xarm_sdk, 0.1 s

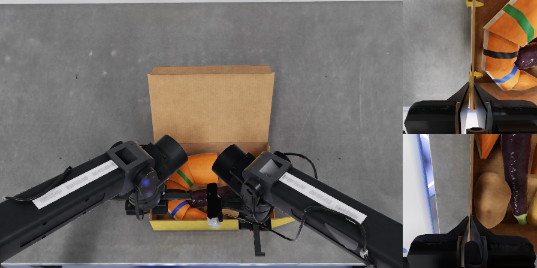R 187 -106 70, -3 0 -100, 100 3 -3, 2. L 208 101 68, 0 0 -100, 3 -100 0, 5. Camera -15 -15 848, 46 2 -89, 2 -100 -1
right.set_servo_cartesian([186.6, -105.7, 70.1, -178.2, -0.1, 91.6])
right.set_gripper_position(23)
left.set_servo_cartesian([207.6, 101.1, 67.6, -179.9, -0.1, 1.5])
left.set_gripper_position(49)

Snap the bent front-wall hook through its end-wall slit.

right.set_servo_cartesian([183.6, -104.6, 68.5, -177.8, 0.3, 91.7])
right.set_gripper_position(168)
left.set_servo_cartesian([206.9, 99.6, 68.2, -180.4, -0.1, 1.5])
left.set_gripper_position(0)
